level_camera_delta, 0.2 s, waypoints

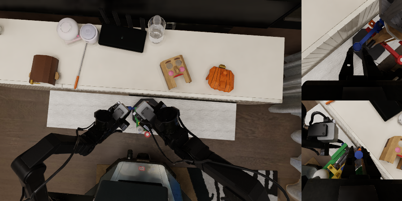R -26 671 10, -56 64 53, 70 1 72, 13. L -104 826 -1, 51 70 51, 72 -1 -70, 18. Camera 870, -1 100 5, 100 1 0

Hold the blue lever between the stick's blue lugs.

R500500500500500500487 L500501500500500500482
